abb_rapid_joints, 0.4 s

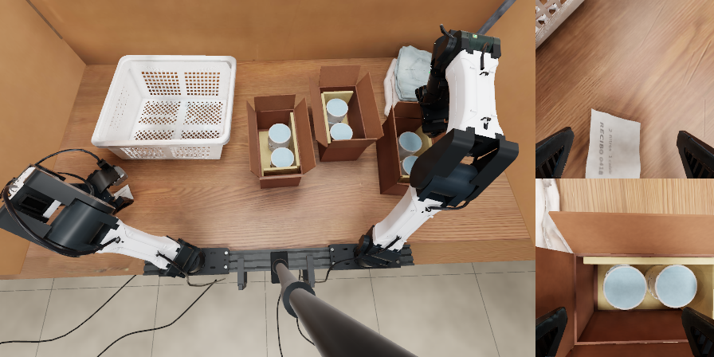R joints -18 113 110 -84 21 76, 343 -423 194, -6 -37 -93, -99 9 3, 90. L joints 61 109 71 -59 24 111, 207 480 47, 29 -31 -90, -74 -67 -1, 85. Camera -27 33 790, 34 -1 -94, -3 -100 0
T_ROB_R: MoveAbsJ [-17.9,112.6,110.0,-84.3,21.1,76.3], vmax, fine, tool0;
T_ROB_R: g_MoveTo 90.2;
T_ROB_L: MoveAbsJ [61.4,109.3,70.5,-59.5,24.1,110.9], vmax, fine, tool0;
T_ROB_L: g_MoveTo 85.0;

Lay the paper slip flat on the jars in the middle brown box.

T_ROB_R: MoveAbsJ [-17.1,114.4,117.7,-89.4,21.5,77.1], vmax, fine, tool0;
T_ROB_R: g_MoveTo 91.2;
T_ROB_L: MoveAbsJ [64.6,114.5,76.9,-59.9,23.1,113.4], vmax, fine, tool0;
T_ROB_L: g_MoveTo 84.1;
